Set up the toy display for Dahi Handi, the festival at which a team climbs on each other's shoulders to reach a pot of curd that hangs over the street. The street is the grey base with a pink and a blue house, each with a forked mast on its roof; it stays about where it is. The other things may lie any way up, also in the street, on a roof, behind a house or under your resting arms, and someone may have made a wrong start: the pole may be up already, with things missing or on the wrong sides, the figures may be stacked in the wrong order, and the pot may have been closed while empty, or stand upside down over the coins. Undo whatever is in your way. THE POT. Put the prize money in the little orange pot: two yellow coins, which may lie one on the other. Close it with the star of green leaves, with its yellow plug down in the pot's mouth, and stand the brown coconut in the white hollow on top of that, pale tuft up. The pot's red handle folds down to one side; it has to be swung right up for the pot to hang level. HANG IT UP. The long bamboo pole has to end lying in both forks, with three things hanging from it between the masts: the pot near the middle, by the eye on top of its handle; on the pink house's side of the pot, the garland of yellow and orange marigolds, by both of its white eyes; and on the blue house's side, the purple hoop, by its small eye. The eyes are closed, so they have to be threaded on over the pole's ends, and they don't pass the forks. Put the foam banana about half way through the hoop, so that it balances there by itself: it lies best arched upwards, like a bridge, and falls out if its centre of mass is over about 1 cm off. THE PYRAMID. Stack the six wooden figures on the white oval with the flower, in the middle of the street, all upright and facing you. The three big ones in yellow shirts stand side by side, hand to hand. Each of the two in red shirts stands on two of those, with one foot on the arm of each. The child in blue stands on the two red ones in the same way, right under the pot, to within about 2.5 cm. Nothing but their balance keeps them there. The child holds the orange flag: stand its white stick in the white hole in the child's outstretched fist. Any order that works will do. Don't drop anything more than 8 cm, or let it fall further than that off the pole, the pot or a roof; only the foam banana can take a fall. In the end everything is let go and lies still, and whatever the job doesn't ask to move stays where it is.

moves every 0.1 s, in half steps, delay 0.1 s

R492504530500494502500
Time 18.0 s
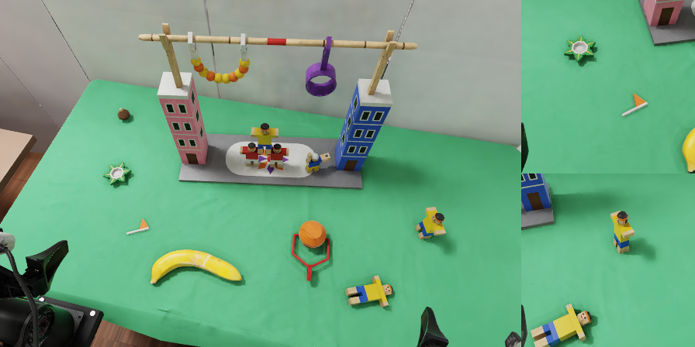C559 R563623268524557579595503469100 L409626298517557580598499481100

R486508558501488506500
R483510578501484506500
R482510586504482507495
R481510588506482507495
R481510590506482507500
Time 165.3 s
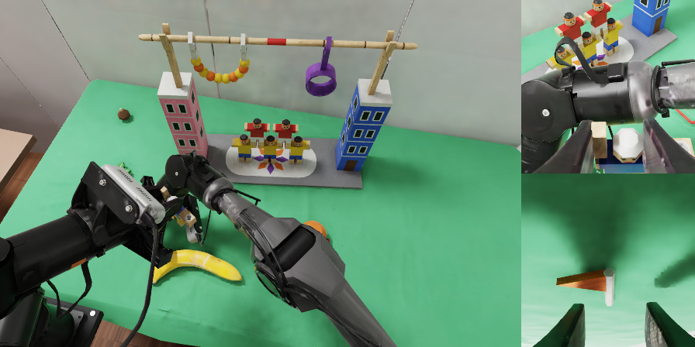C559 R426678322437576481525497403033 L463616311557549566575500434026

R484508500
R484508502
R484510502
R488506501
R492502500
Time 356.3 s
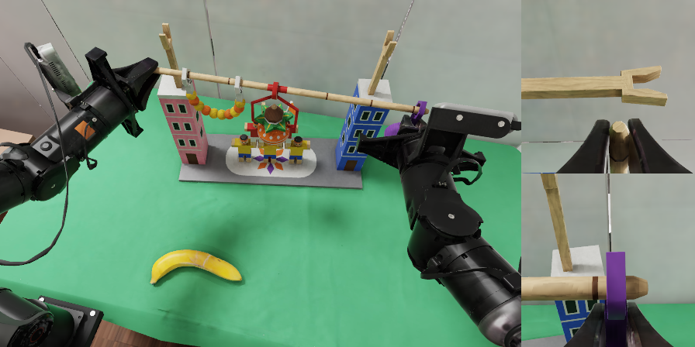C559 R552603339519534592598504478010 L458598361550503587503400501010

hold
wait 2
R490500500
R480498500502502500491
R470498505
R465496508
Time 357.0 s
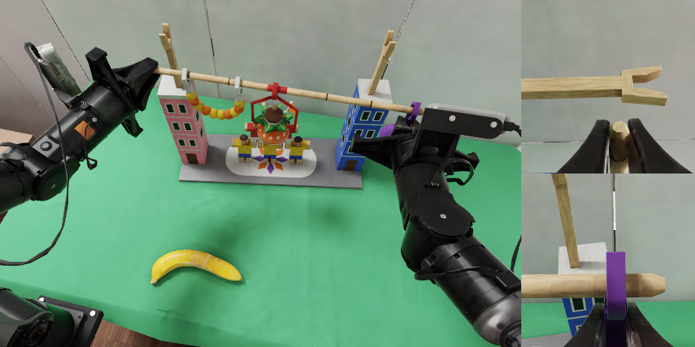C559 R549604339519534592597504478010 L458598361550503587503400501010

R458496512
R452496513
R446496514
R445496512
R465498508
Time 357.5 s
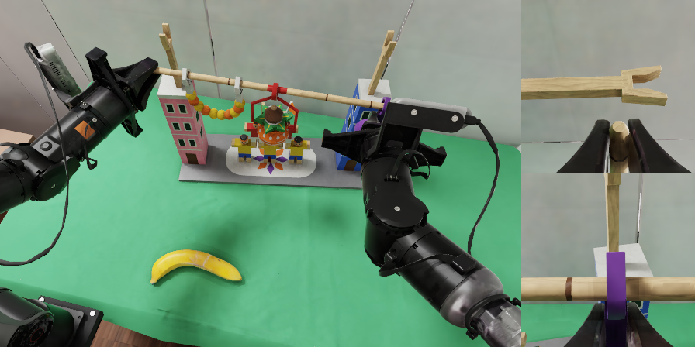C559 R538603341519534592598503479010 L458598361550503587503400501010

R471500507
R471500509
R473500508
R477500505
R480500504
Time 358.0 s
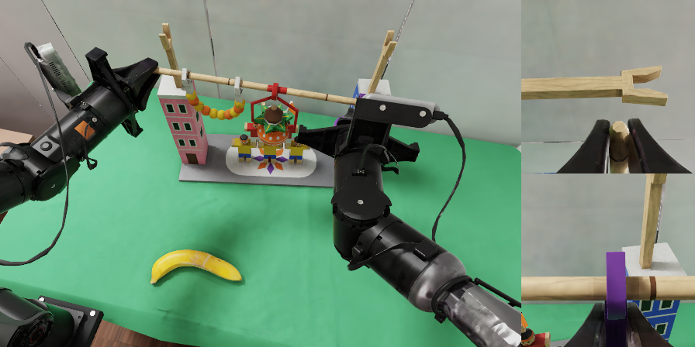C559 R531604343519534592598503478010 L458598361550503587503400501010

R482500504
R487500505
R489500505
R487500505
R486500503
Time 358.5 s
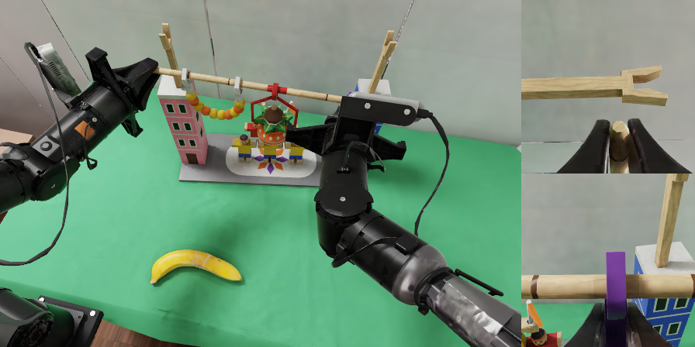C559 R527604344519534592598503478010 L458598361550503587503400501010

R492500502
hold
hold
hold
hold
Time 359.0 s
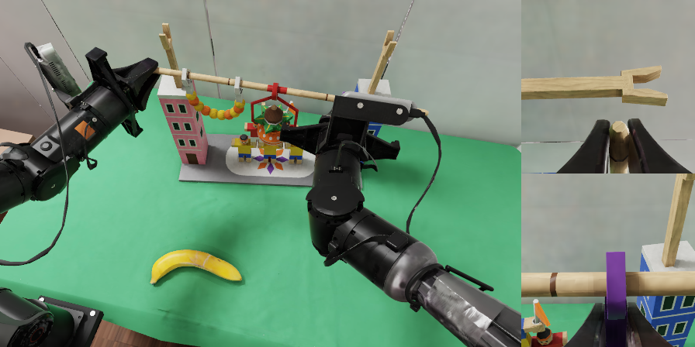C559 R526604344520534592597503478010 L458598361550503587503400501010

hold
hold
hold
R500500500500500500520
R500500500500500500520
R500500500500500500515
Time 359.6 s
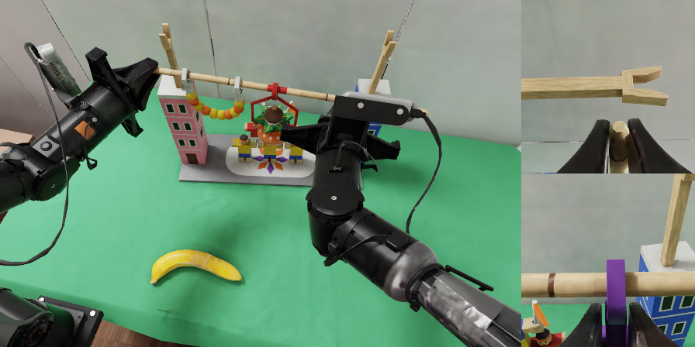C559 R526604344520534592597503478027 L458598361550503587503400502010

hold
hold
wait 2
R496494480
R491488459
R488480437
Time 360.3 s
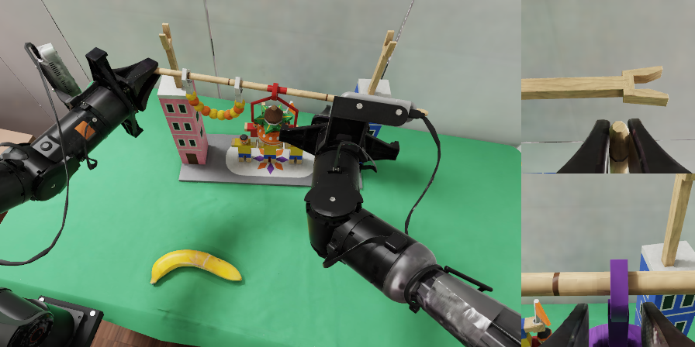C559 R525603342520533592597504478029 L458598361550503587503400502010

R492476426
R507484429488498501500
R520492434477496505500
R544506441471496507500
R562516447469498507500
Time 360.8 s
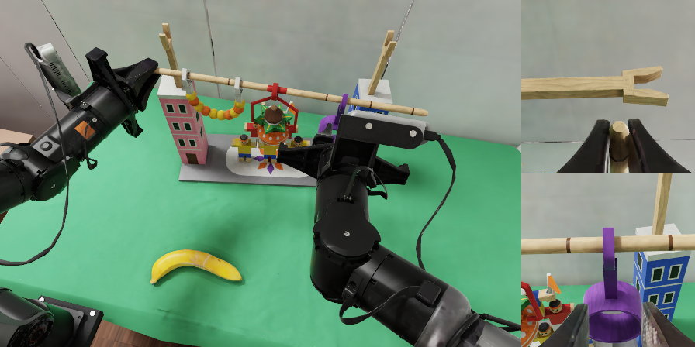C559 R526600329517542589598506479029 L458598361550503587503400502009

R570518454471498507500
R570522454475496506500
R567526452477496505500
R563526453479494505500
R561528451480496504500
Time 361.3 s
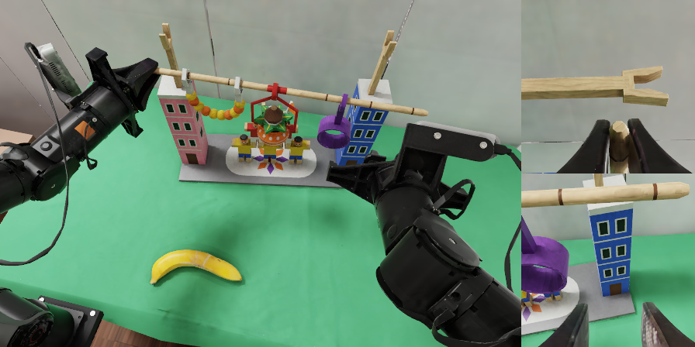C559 R542603319518559579596506474029 L458598361550503587503400502009

R558528450483496506500
R558528450485496505500
R557528450485498505500
R554528449486498503500
R547526453488498503500
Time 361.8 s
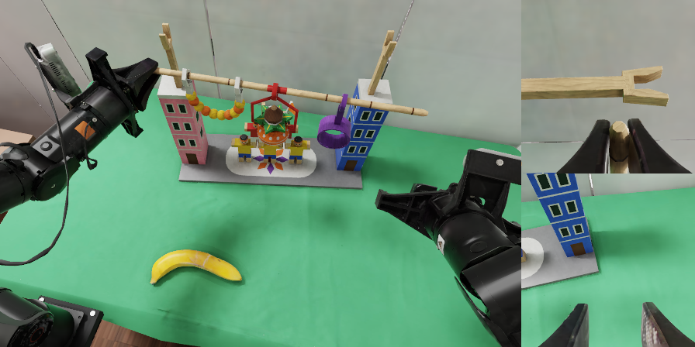C559 R556610308517570569595506471029 L458598361550503587503400502009

R544526451490498502500
R539526454490500502500
R534524460492500502500
R523516474
R518514478498498500500
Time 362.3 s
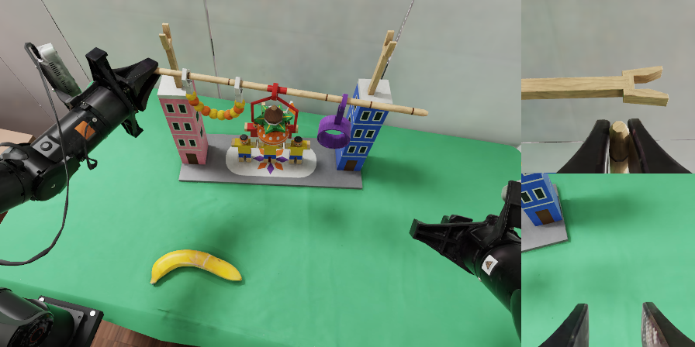C559 R565615299517576563595505468029 L458598361550503587503400502009

R516514478498500500500
R514514478498500500500
R512512481498500500500
R511510485
R510510488498500498500
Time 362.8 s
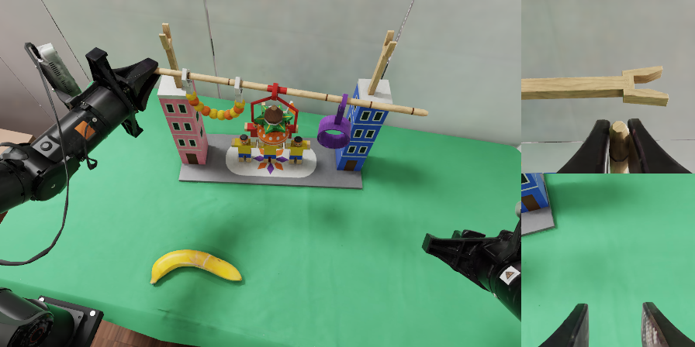C559 R569617294517578560594505466029 L458598361550503587503400502009

R508510488
R508508488
R508508488500500500500
R503504493
R499502496
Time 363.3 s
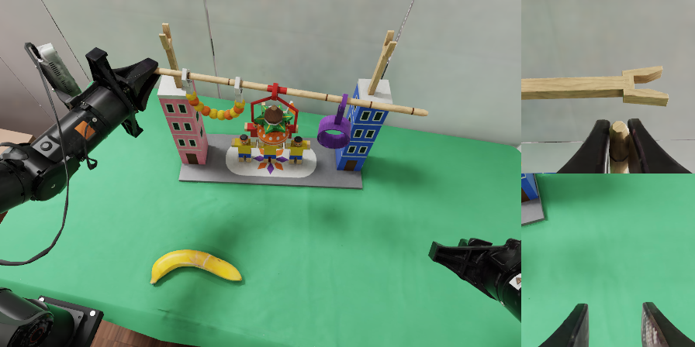C559 R571619292518579558594504466029 L458598361550503587503400502009

hold
hold
hold
L499490494
L497480488500496500492
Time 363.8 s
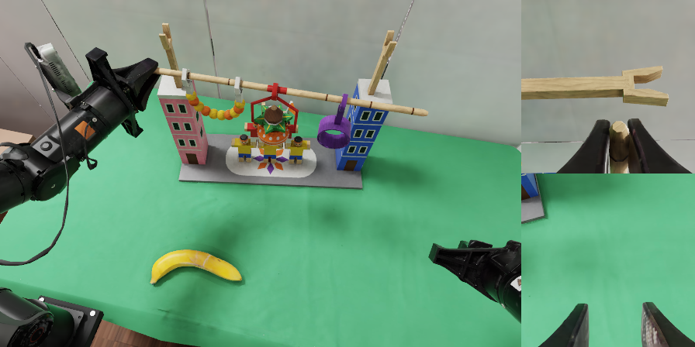C559 R571619292518579558594504466029 L458598361550503587503400502009

L496472484500492500492
R501498504 L496466482500490500492
R501498504 L492466483500490500492
R501498504 L492468483500490500492
L495472485500492500492
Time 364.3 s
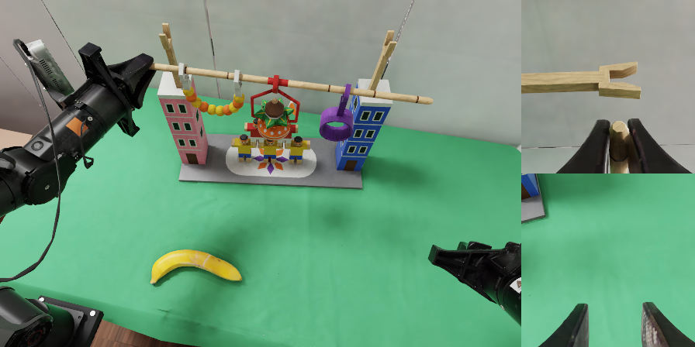C559 R570619292518579559594504466029 L457593358545502589503400501009

L495474487498494500492
L497474488498494500492
L497474488500494500492
L497474488
L498474490500494498492
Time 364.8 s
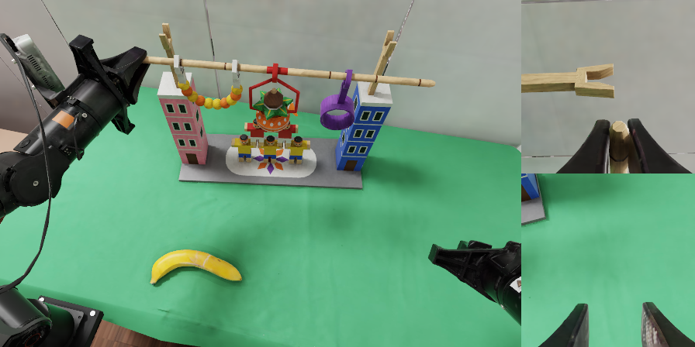C559 R570619292518579559594504466029 L456588357540503592503400501009

L497470507500494498492
L497468521500492500492
L500478535
L505494542
L507508548
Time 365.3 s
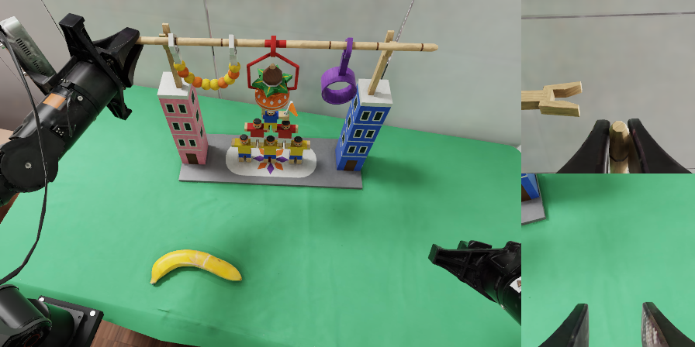C559 R570619292518579559594504466029 L454583362534501594501400500009

L510510545
L509506531
L508504527
L508504525
L505504523
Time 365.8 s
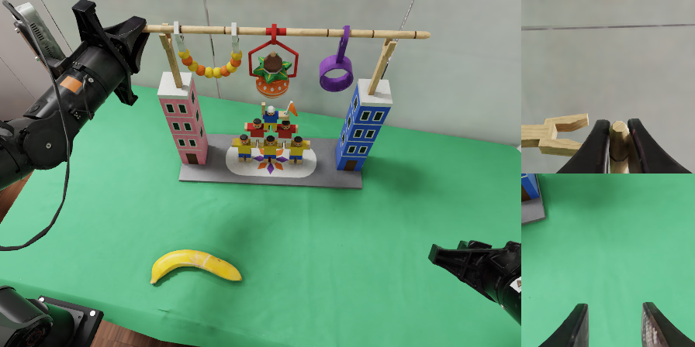C559 R570619292518579559594504466029 L455584369535502594502400501009

L504504520
L504504518
L504502518
L504500518
L502498518
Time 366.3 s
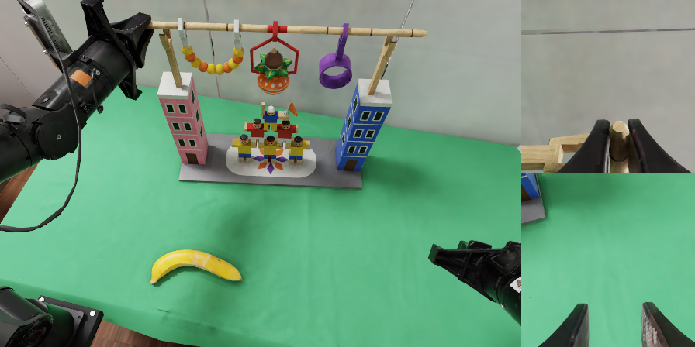C559 R570619292518579559594504466029 L456586373536503593502400502009

L503496512
L501496506
L500494502
L500492500
L500492500
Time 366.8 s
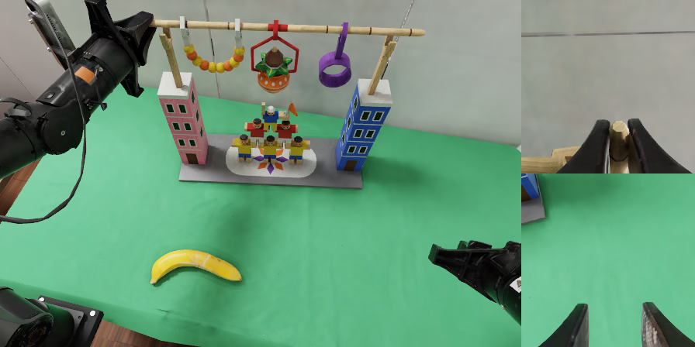C559 R570619292518579559594504466029 L456587375536504593503400503009

L500492500
L500494500
hold
hold
hold
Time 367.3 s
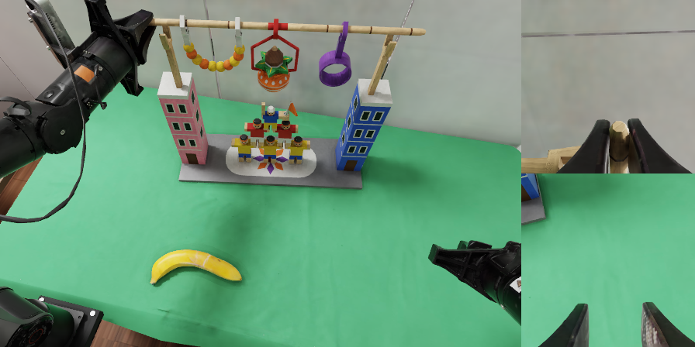C559 R570619292518579559594504466029 L456586375536503593503400502009

L498504500
L498510500
L496514501
L498522498
L498528500
L500526500
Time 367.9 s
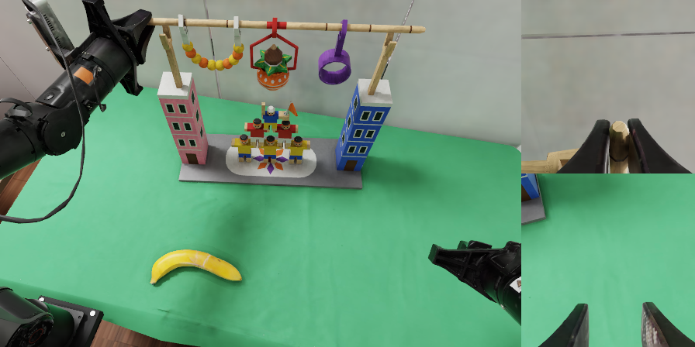C559 R570619292518579559594504466029 L456587375536502593502400501009

L500524500
L500524500
L500526500
L500528500
L500528498
